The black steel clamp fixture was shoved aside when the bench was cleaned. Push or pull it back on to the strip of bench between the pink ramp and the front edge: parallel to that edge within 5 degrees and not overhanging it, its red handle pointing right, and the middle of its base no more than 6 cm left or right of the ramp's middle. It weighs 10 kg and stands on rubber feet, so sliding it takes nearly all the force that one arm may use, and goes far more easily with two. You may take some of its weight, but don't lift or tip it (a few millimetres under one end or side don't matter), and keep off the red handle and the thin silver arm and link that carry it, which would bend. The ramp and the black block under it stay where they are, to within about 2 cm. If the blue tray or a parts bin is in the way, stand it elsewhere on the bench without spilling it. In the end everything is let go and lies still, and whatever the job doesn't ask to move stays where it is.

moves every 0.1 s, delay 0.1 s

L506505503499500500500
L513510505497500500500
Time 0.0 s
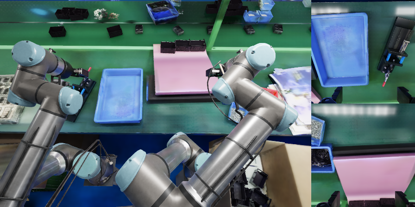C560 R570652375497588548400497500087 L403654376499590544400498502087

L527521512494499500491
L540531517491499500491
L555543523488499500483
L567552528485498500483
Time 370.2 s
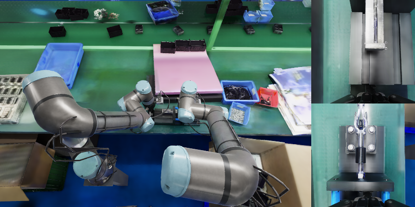C560 R538737362500600500499500400000 L492748371513599499499500400000

R502498500 L503499500
R502499500 L502499500
R502499501 L502499500
R502499501 L502499500
R502499501 L502499500
R502499501 L502499500
R502499501 L502499500
R502499501 L502499500
R502499501 L502499500
R502499501 L502499500
R521491501 L520487500
R540483501 L538476500
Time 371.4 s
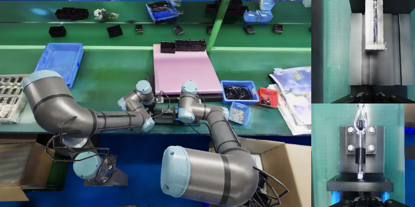C560 R538737362500600500499500400000 L492748371513599499499499400000

R540483501 L538476500
R500500500500500500500 L500500500500500500500
hold
R499501501
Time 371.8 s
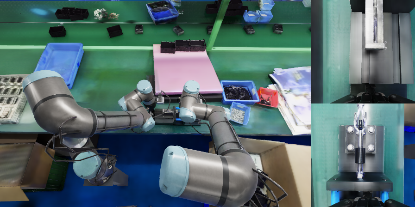C560 R539736362498600499499499400000 L492748371512599499499499400000

R497501501 L502499500
R493503501 L502499500
R494502501
R495502501
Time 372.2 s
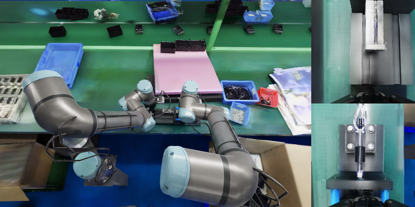C560 R538737362499600499499499400000 L493748371512599499499499400000

R497501501
hold
hold
hold
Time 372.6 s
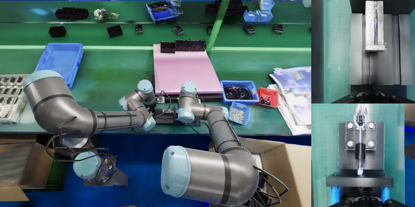C560 R537737362500600499499499400000 L493748371512599499499499400000

hold
R504500500 L499503500500500499500
R507500501501500499500 L499505499501500498500
R509499501 L500503499
R509497500 L502500499
R507497499 L503499499
R505498499 L503499499
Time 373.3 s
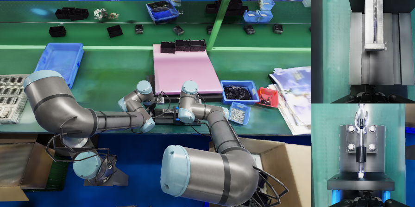C560 R538737362500600500499500400000 L493748371513599500499500400000

R503499499 L502499499
R503500499 L502499500
R503500499 L502499500
R503500499 L502499500
R502500499 L502499500
R502500499 L502499500
R502500499 L502499500
R503500499 L502499500
R503500499 L502499500
R503500499 L502499500
R503500499 L502499500
R521491499 L520487500
R541482499 L538476500
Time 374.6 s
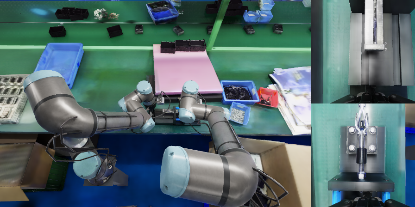C560 R539737362500600500499500400000 L493748371513599500499500400000

R540482499 L538476500
R500500500500500500500 L500500500500500500500
R500500500 L500500500500500500500
R496503501 L494504500
